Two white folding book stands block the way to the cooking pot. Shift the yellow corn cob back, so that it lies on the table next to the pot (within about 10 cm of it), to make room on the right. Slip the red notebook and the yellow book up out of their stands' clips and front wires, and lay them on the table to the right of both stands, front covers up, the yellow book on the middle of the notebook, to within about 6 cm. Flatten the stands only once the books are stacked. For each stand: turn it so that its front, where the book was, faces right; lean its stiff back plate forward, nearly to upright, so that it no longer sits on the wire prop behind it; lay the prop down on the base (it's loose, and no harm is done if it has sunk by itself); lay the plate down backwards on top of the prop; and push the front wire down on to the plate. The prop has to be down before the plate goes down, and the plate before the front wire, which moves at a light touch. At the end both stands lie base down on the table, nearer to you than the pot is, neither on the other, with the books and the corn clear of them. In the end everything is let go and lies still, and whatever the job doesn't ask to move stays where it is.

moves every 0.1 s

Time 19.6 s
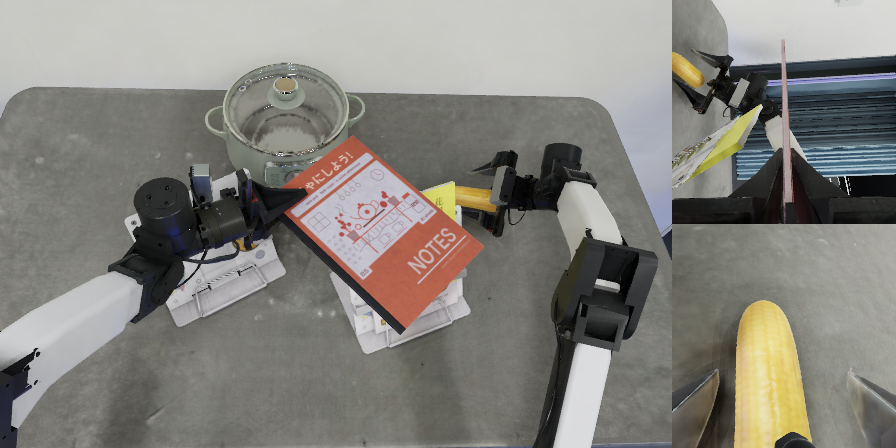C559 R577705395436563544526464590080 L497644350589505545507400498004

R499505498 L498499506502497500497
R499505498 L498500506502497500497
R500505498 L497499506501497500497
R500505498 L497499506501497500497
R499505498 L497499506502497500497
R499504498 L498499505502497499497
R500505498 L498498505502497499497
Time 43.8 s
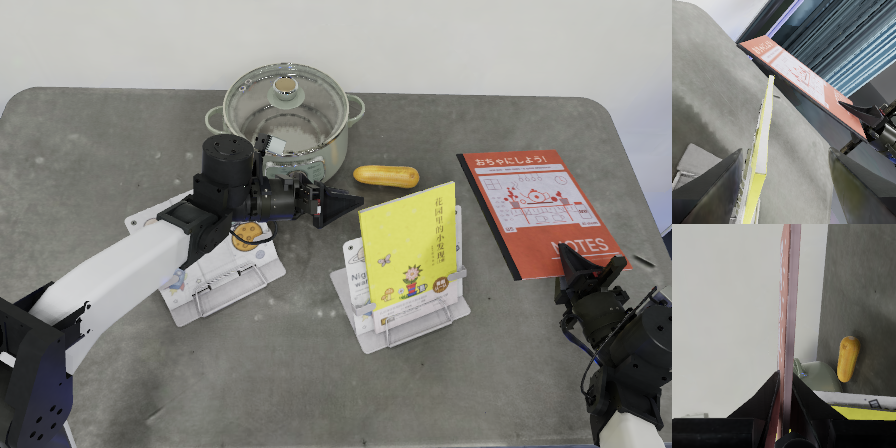C559 R590654337484516597496598483004 L516648352595522521531432433054

R516525506497503498497 L515514511510502509500
R513528507497502498497 L515514511510502509500
R513531508496502497497 L515515511510501509500
R509517506499502498497 L509514509507500507500
R509517507499502497497 L505512508504499505500
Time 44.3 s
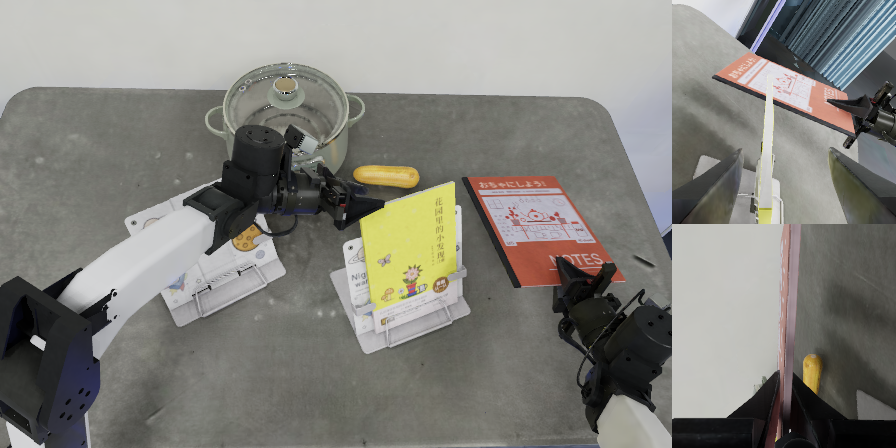C559 R596668340487524596497597475004 L523650354594528518531444423054

R512522510498503497497 L504511509504498505500
R516530511496504497497 L506511508504499505500
R511517507499504497497 L504511507503499504500
R511515508500503497497 L500511507501498503500
R511517509500503497497 L499510506501497503500
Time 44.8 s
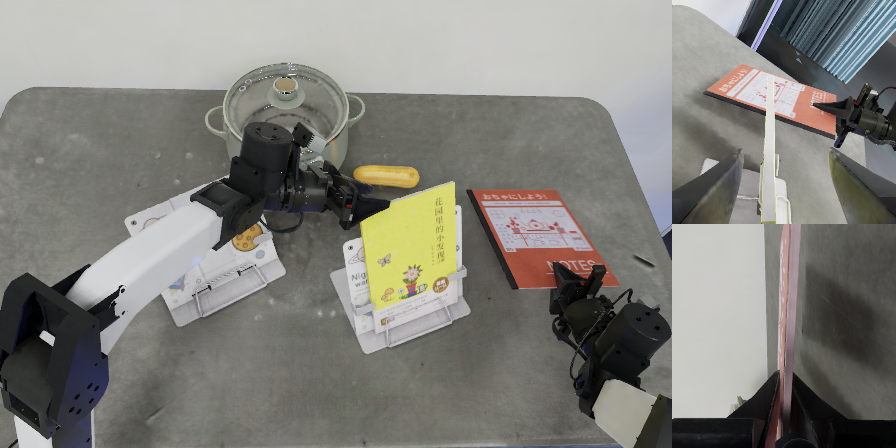C559 R601681344492531595498595469004 L525650355594530517531448420054

R511520508499503498497 L499509506501497503500
R510513507500503498497 L499509506501497502500
R508509506502502498497 L499509506501497502500
R506507505 L499509507501497502500
R504506503 L499509506500497502500
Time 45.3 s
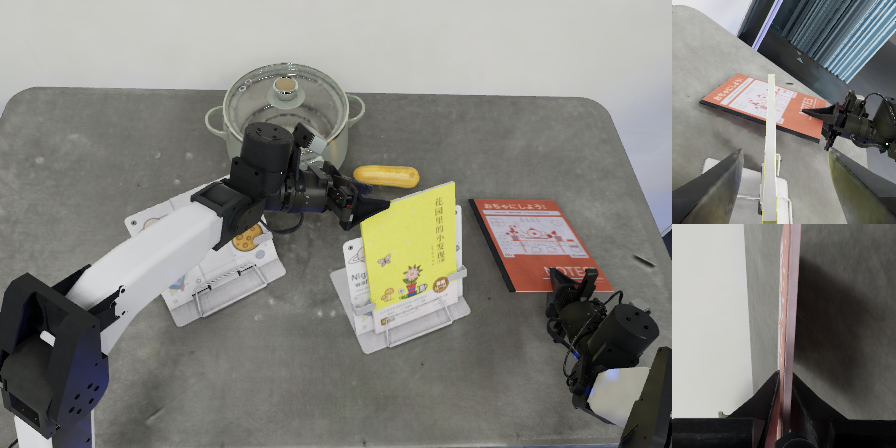C559 R603689346494533594498594467004 L525650355594530517531448420054

R503505502501501499497 L499509506500497502500
R503505502 L499509506500497502500
R502504501 L499508506500497502500
R502504501 L499508506500497502500
R502506501 L499507505
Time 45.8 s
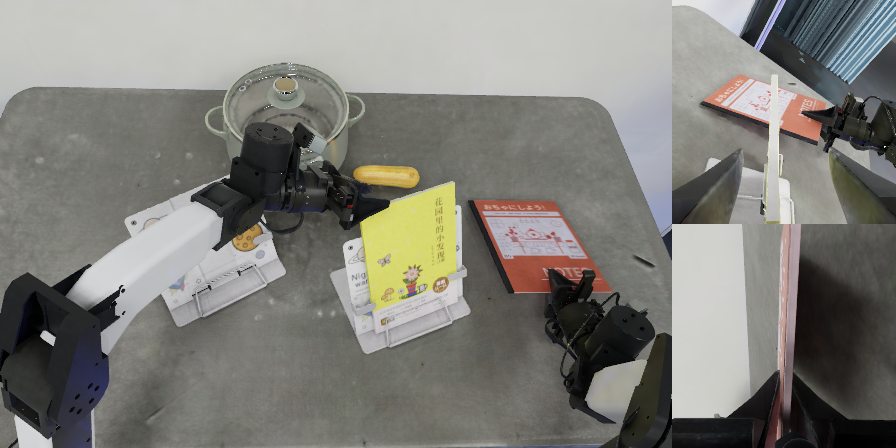C559 R604691347495532595499595468004 L525651355593531518532449421054

R501506500 L499507504
R501504499 L499507504
R501503499 L499507504
R501503499 L499507504
R501503498 L499507504
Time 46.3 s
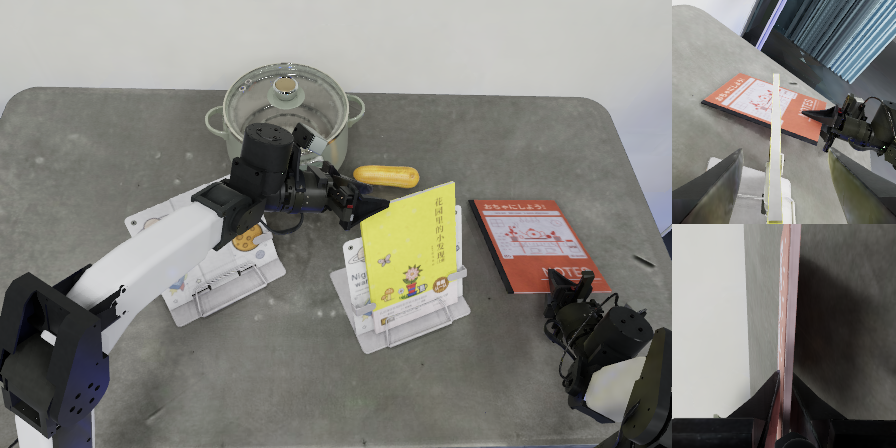C559 R604692347495532595500595468004 L525651356593531519533449421054

R501503499 L499505504
R500503499 L500503502
R500503498
R501503499
R500503499
R500503499
R501503499
R501503499
R500503499
R500503499
R501503498
R501503498
R500503499
R500503499
R501503499
R500503499
R500503499
R500503499
R501503498
R501503499
R500503499
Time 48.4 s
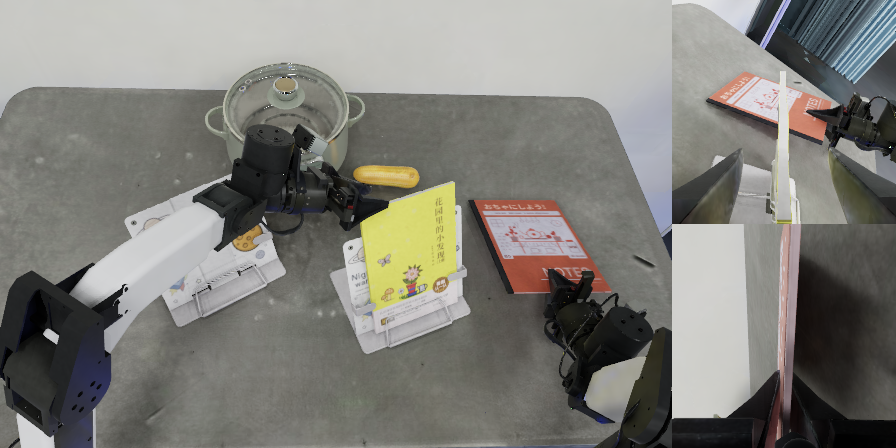C559 R604692347495531595500595469004 L525653356593532520534449421054

R500504499496502500540 L501502499
R500506500493502500540 L503505498
R501509502487501500540 L507511496
R500511504483500500540 L509514495
R500514503479500500540 L510516495
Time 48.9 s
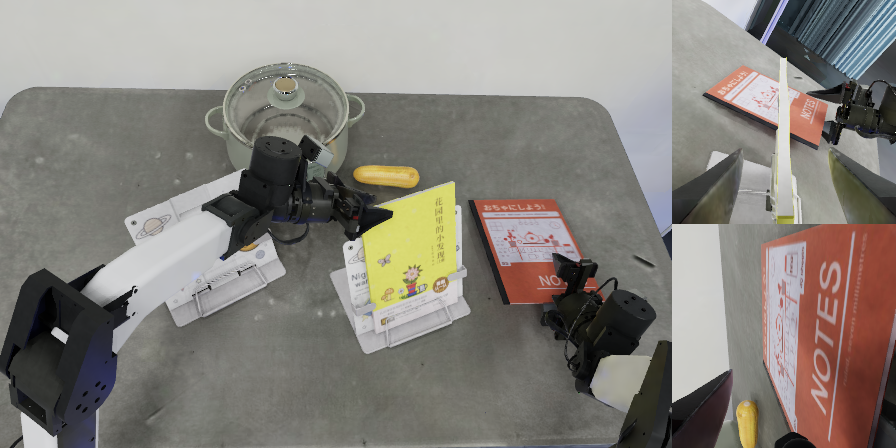C559 R605693349496545589500589455071 L527657354593532519534449421054

R499518501476501500525 L510515495
R499517497477501500509 L508511496
R499516493479501500500 L506507497
R500512482484500500500 L503502500
R500509473489500500500
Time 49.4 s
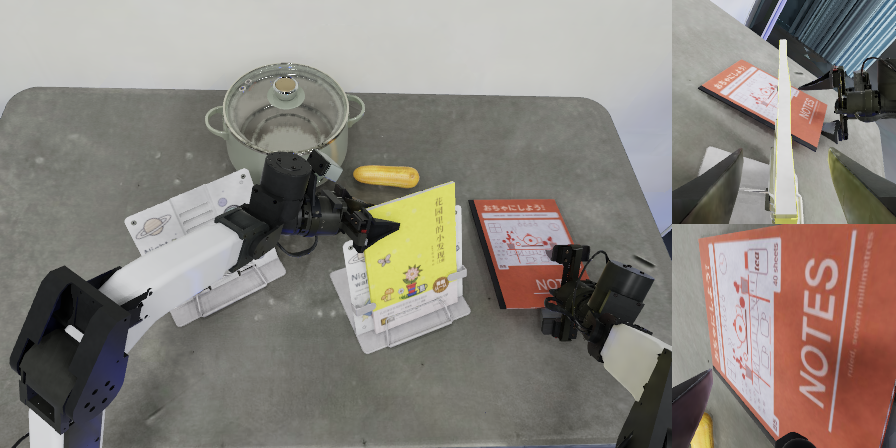C559 R604698347496568573501573432087 L530662353593532520534450421054

R501506465494500500500
R500505461497500500500
R500498463
R500492466
R499482472
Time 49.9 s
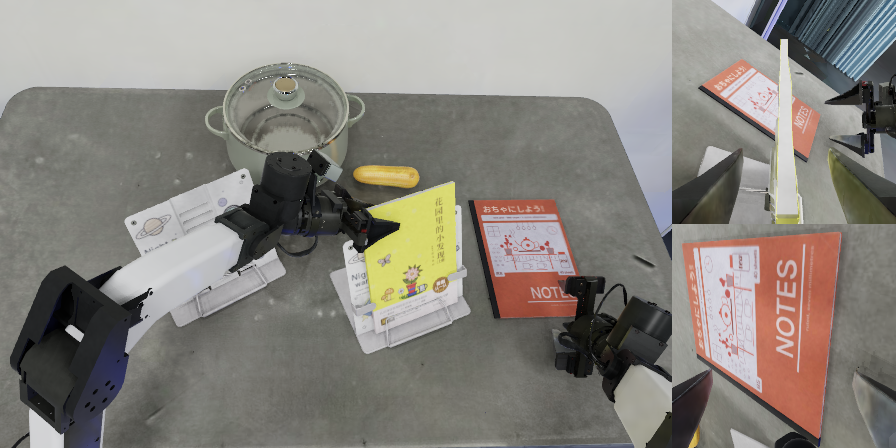C559 R605695331497569572501572431088 L530662353593532520534449421054

R498475478497500502500
R498481486497500502500
R498480490498499499500
R498475491498498496500
R500476492500496489500
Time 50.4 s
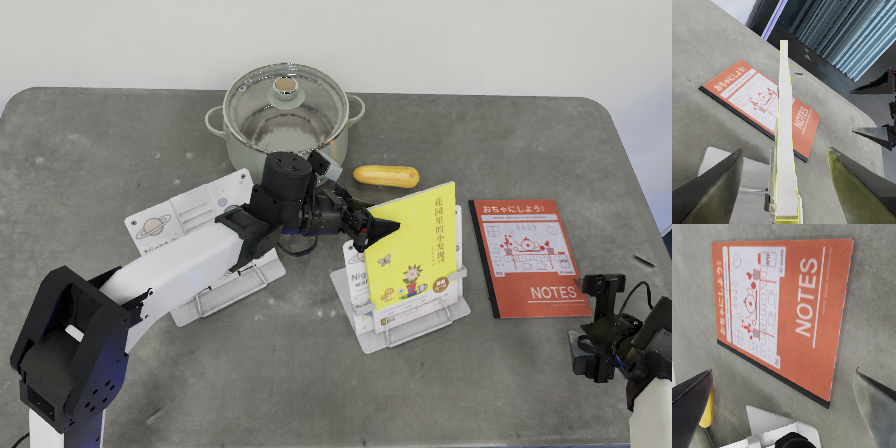C559 R605681327498569573506572431088 L530662353593532520534449421054

R500486489500494485500
R501494488499493482500
R500496488500492481500
R500496488500493481500
R501495489501493480500
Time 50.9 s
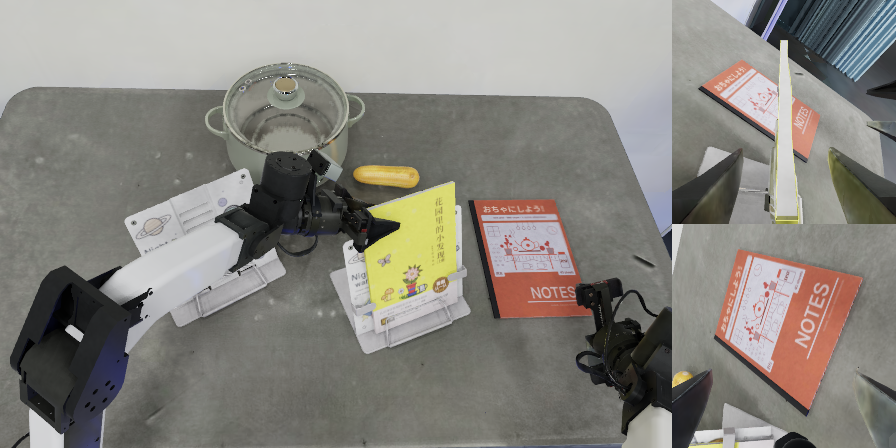C559 R605676322509565575535569436088 L530662353593532520534449421054

R502494490501492480500
R502494490501492480500
R501494490501492479500
R501494490501492479500
R502493490502492480500
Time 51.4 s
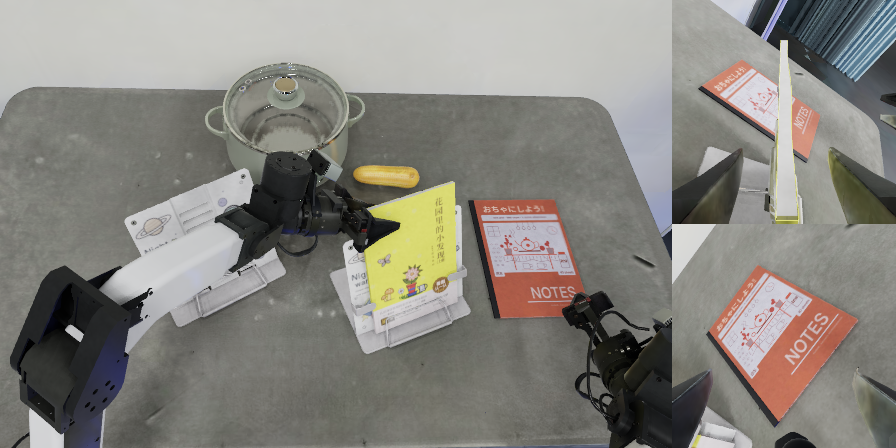C559 R605672317519557580563555445088 L530662353593532520534449421054

R501493490502492480500
R500493490502492480500
R500493491502492480500
R501493491502492480500
R500492491502492480500
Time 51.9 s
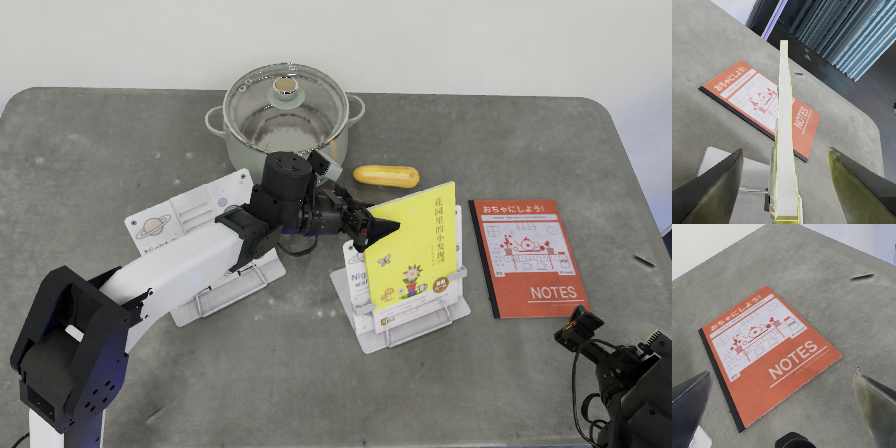C559 R605668313526546585584533457088 L530662353593532520534449421054

R499492491502492481500
R499493492501492483500
R499496495501494488500
R498497496501494489500
R498497495501495489500
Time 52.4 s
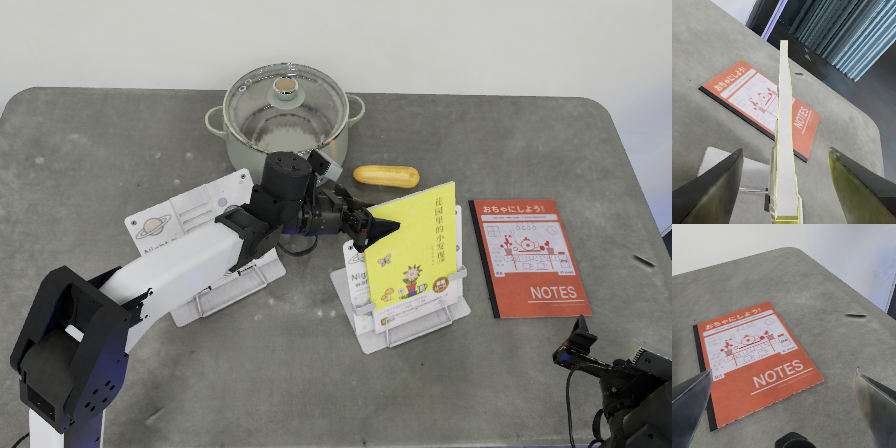C559 R605665310527538589593513466088 L530662353593532520534449421054

R498495494501495489500
R498496495501495491500
R498499496501496493500
R498501498500497496500
hold
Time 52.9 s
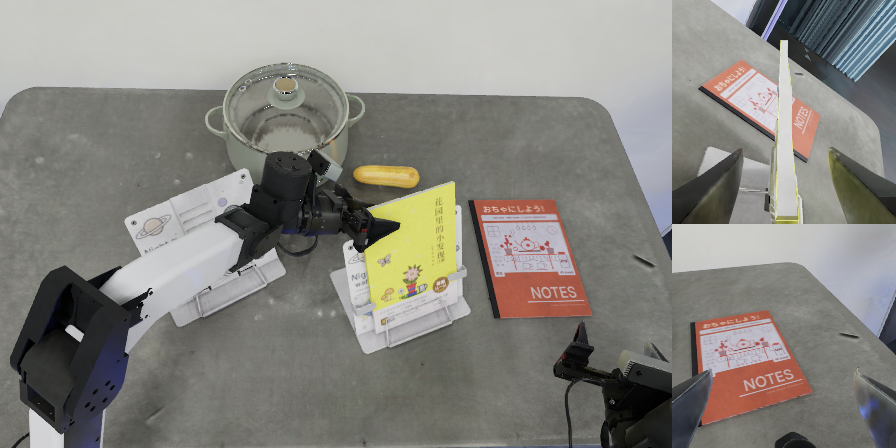C559 R605664308526533591596501472088 L530662353593532520534449421054

hold
hold
hold
L500500500500500500460
L500500500500500500460
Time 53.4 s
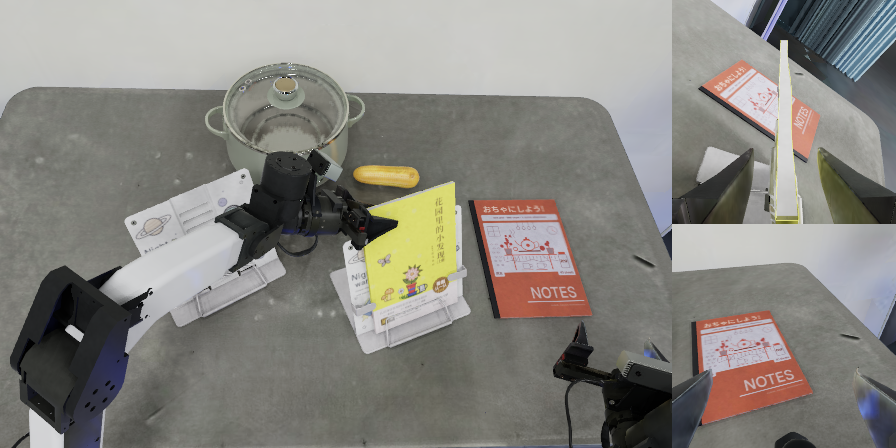C559 R605664308526533591596501472088 L530662353593532520534449421030

L500500499500500500460
L500500500500500500479
L500500499500500500495
L500500499500500500494
L500500500500500500494
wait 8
L499496501
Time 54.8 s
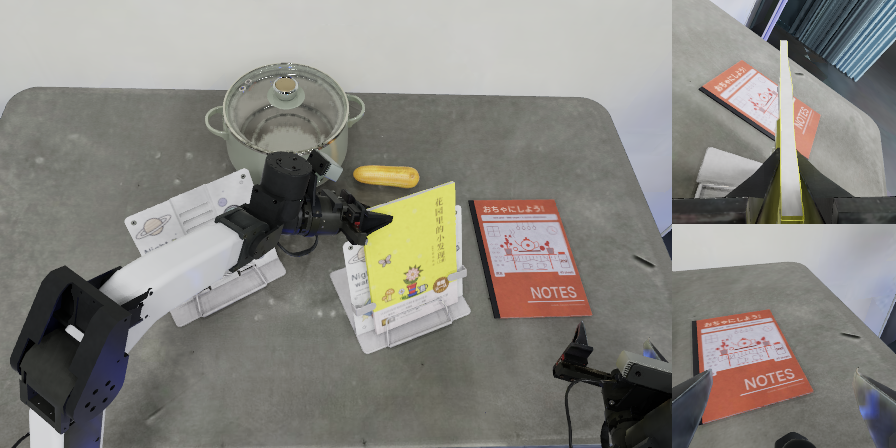C559 R605664308526533591596501472088 L530662353593532520534450421006

L498492502
L497482506
L495473510
L494465512
L493463512
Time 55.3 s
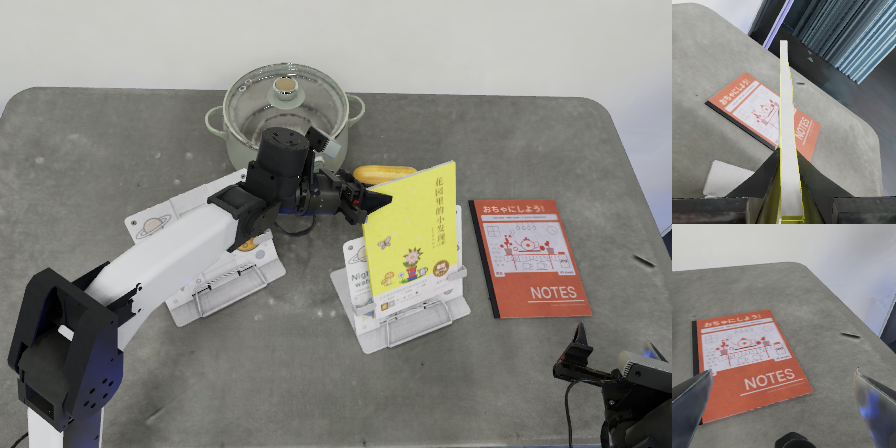C559 R605664308526533591596501472088 L528652358592533521536450421006

L493463511
L493464510499502499494
L491472504495500496494
L488481498491499494494
L485489494487496491494
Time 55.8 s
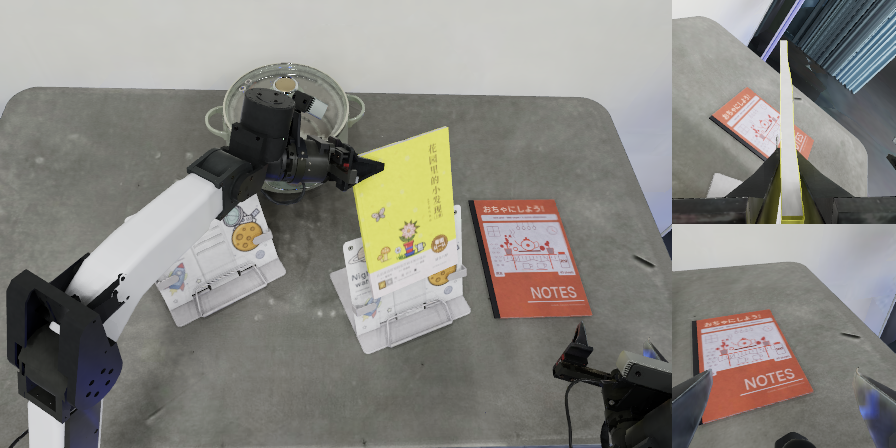C559 R605664308526533591596501472088 L524642362592532522537442427006

L483490491487495488494
L483489490487494486494
L482489491487494486494
L482489491487494486494
L482489491487494486494
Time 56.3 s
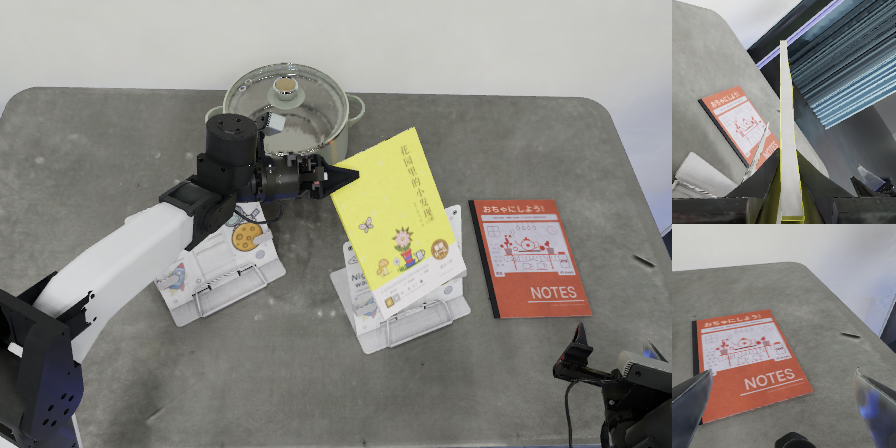C559 R605664308526533591596501472088 L514644359593522528534421449006

L482490491487494486494
L482490491487494486494
L482490491487494487494
L482490491487494487494
L482491492488493487494
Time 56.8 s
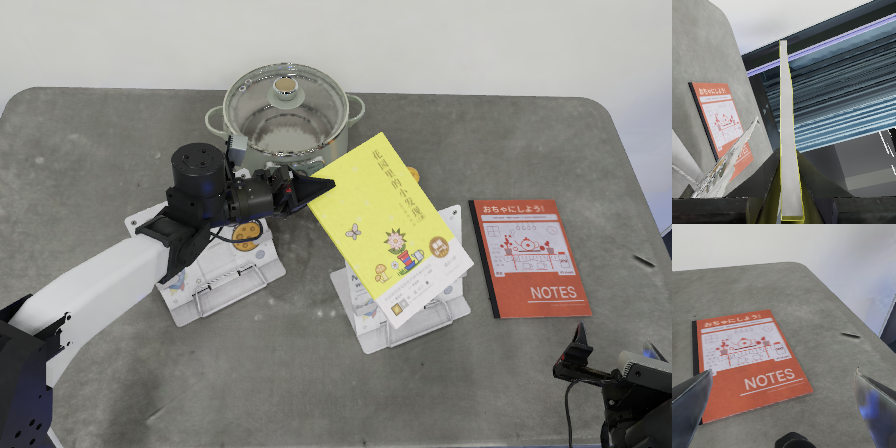C559 R605664308526533591596501472088 L506645355593513535523406474006

L484491494490493488494
L488490496493495491494
L489490496495496492494
L490491496495497493494
L491492496496497494494
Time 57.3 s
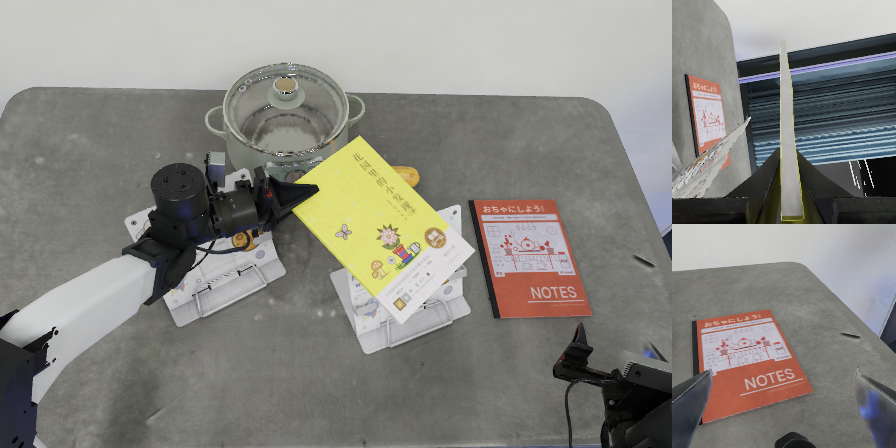C559 R605664308526533591596501472088 L501646354591508541514401490006

L492491496496497494494
L493491497498498495494
L493491498498498496494
L493492497498497496494
L495492497499498496494
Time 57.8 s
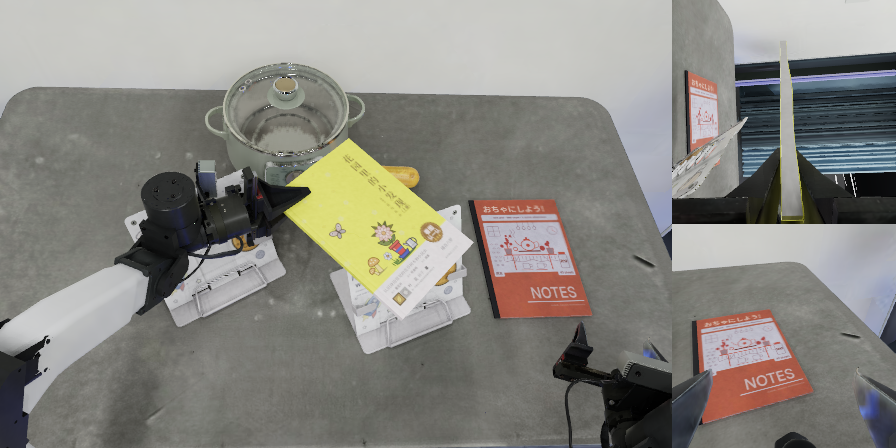C559 R605664308526533591596501472088 L498646353589507544509400498006

L497491498
L498491499503500498494
L499491499503500499494
L499492498
L499493498
L499492498
L499492498
L499493498
L499493498
L499492498
L499492499
L499492499
L499493498
L499492498
L499492498
L499492499
L499492499
L499493498
L499493498
L499492499
L499492499
L499493498
L499492498
L499492499
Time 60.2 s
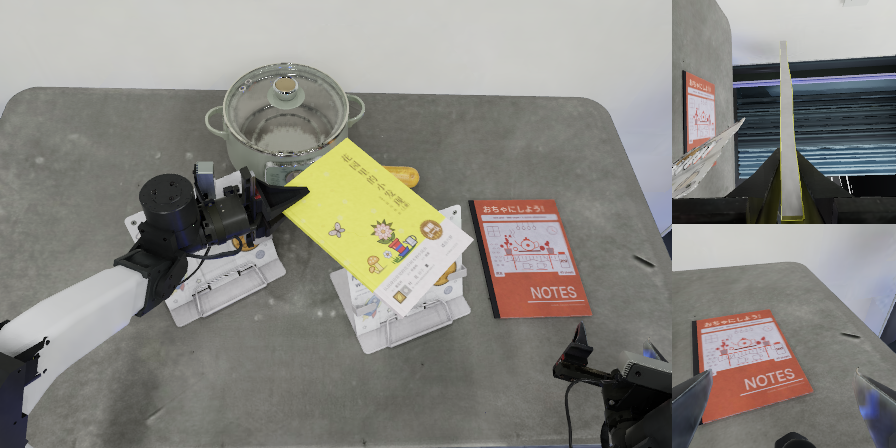C559 R605664308526533591596501472088 L497646353589506545508400498006

R497499501500499503475 L499492499
R494498501500498505475 L499493498
R486496502499496511486 L499492498
R481494502499494515500 L499492499
R477495503499493519500 L499493499
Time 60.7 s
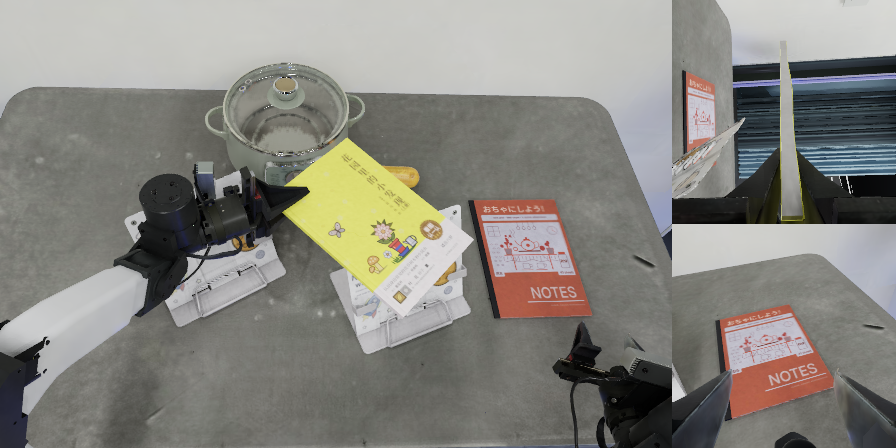C559 R600663308516537592596514477063 L497646353589506545508400498006

R475495503499493520500 L499492498
R474494503499493521500 L499492498
R475494502499492521500 L499493499
R475494502498492521500 L499493499
R474493503499492520500 L499492498
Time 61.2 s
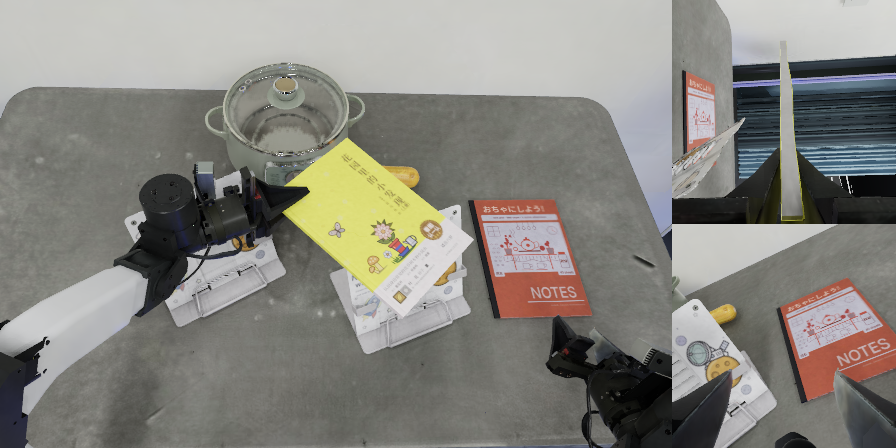C559 R588660310493540591589543488063 L497646353589506545508400498006

R475492503499492520500 L499492498
R475492502499493520500 L499493499
R475492502499493520500 L499493499
R475492502499492520500 L499492498
R476491503499492520500 L499492498
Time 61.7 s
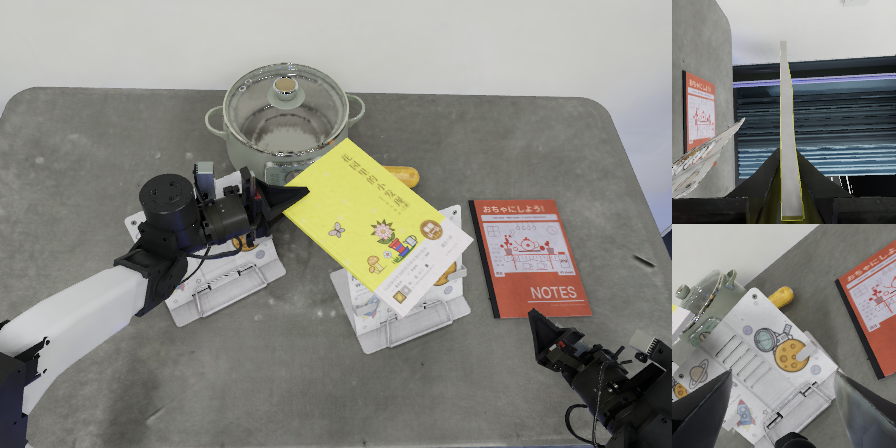C559 R577657310469536588572569497063 L497646353589506545508400498006

R476490503499492520500 L499493499
R476490503499493520500 L499493499
R476491503499493520500 L499492498
R476491503499493520500 L499492498
R476490503499493520500 L499493499
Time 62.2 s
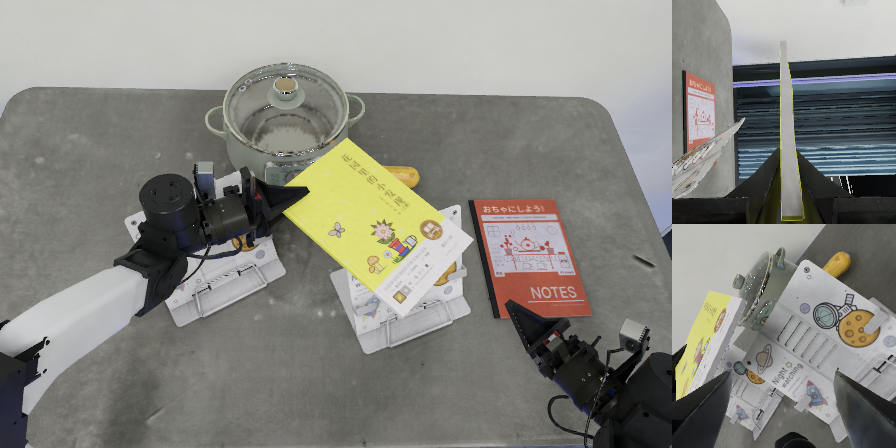C559 R566654312449525582547588502063 L497646353589506545508400498006

R477490503499493520500 L499493498
R478490503499493520500 L499492498
R477489503500493520500 L499492499
R477488503500493519500 L499492499
R478488504500493519500 L499493498
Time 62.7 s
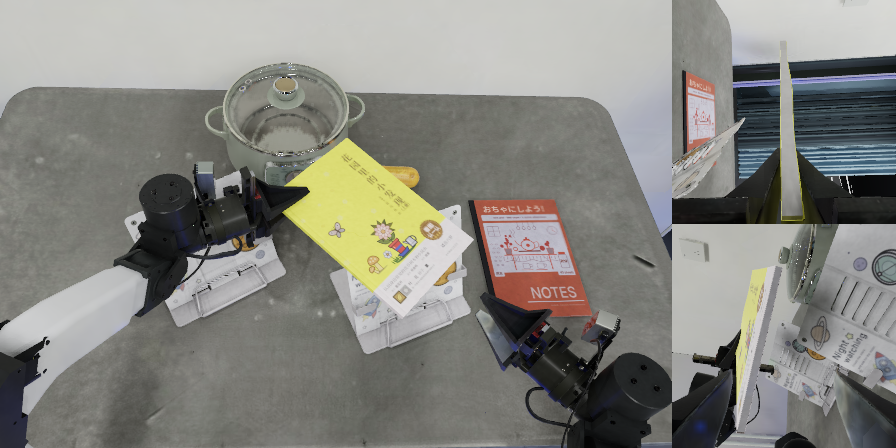C559 R554651313433508574516599504063 L497646353589506545508400498006

R479488504500494520500 L499492498
R478488507500495518500 L499492499
R477486511500496515500 L499493499
R477489518501499509500 L499493498
R479491521501501505500 L499492498
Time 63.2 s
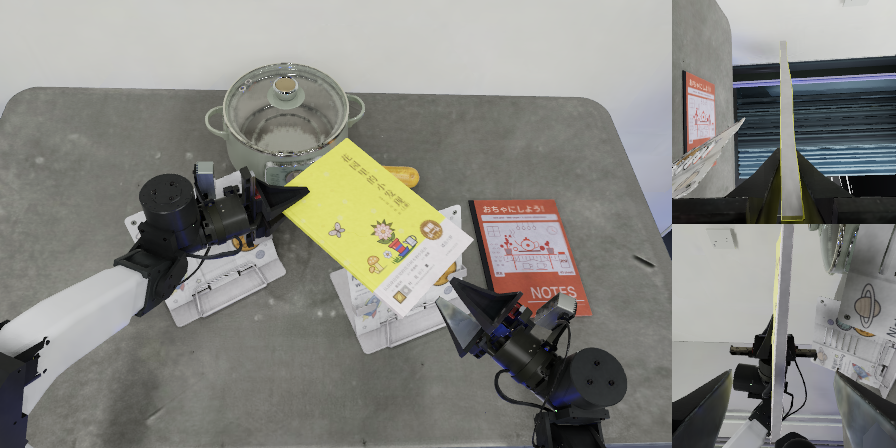C559 R543649317427494568494600502063 L497646353589506545508400498006

R485492518502502502500 L499492499
R488492515503502501500 L499493499
R489494514 L499492498
R490494513 L499492498
R492495511 L499493499
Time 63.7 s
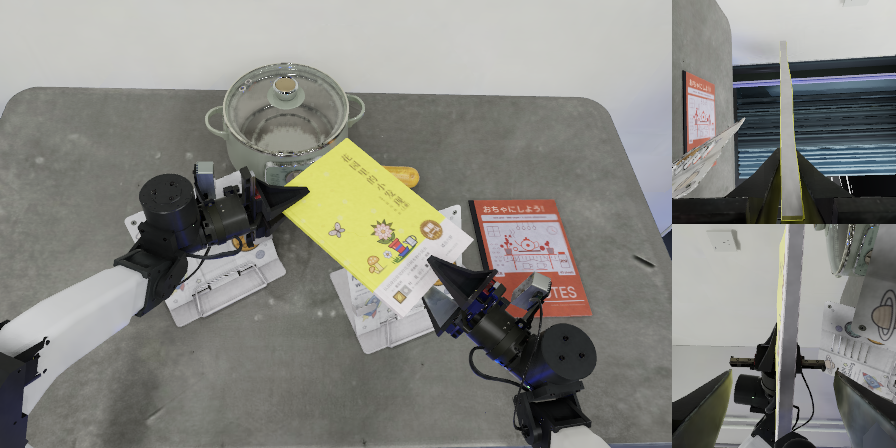C559 R536647324427493568492600502063 L497646353589506545508400498006

R494496509 L499493499
R496496507 L499492498
R496495506 L499492498
R495496506 L499492499
R495497507 L499493499
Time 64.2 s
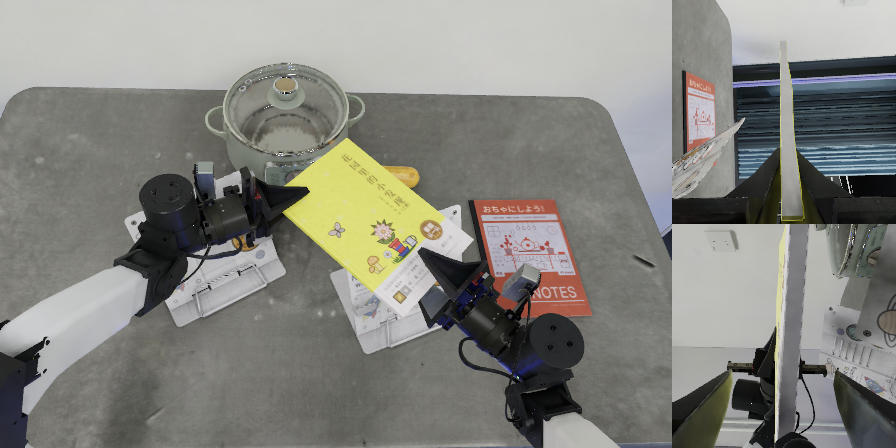C559 R534647326427493568493600502063 L497646353589506545508400498006

R495497507 L499493498
R497497505 L499492498
R500497503 L499492499
R500497502 L499493499
R500497502 L499493498
R500497502 L499492498
R500497502 L499492499
R500497502 L499493499
R500498501 L499493498
R500498501 L499492498
R500498502 L499492499
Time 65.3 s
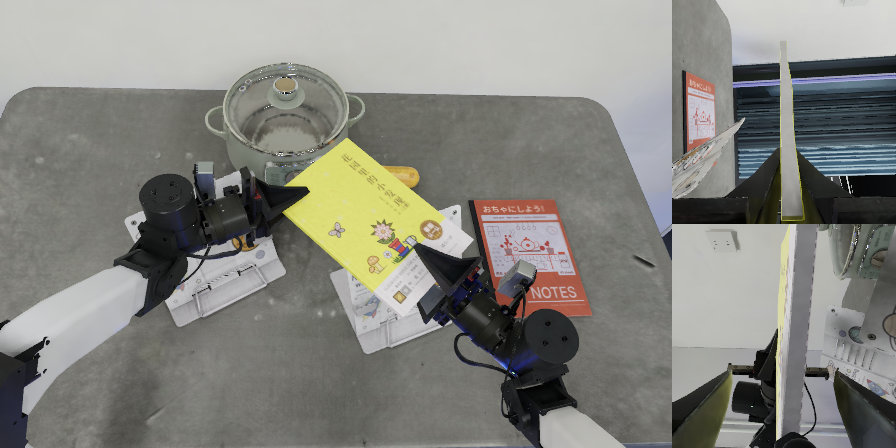C559 R533647327427493568493600502063 L497646353589506545508400498006

R500499502 L499492499
R500499502 L499493498
R500498501 L499493498
R501498501 L499492499
R500498501 L499492499
R500499502 L499493498
R500499502 L499493498
R500499501 L499493499
R501498501 L499492498
R501498501 L499492498
R500499502 L499493499
L499493499
R500498501 L499492498
R500498501 L499492498
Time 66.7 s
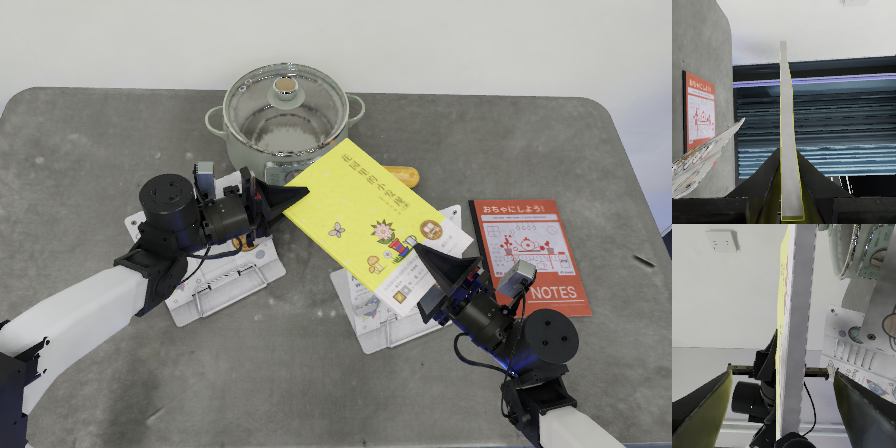C559 R533647327427493568493600502063 L497646353589506545508400498006

R500498501 L499493499
L499493499
R500499502500501500460 L499492498
R500499502500501500460 L499492498
R500499502500500500460 L499493499
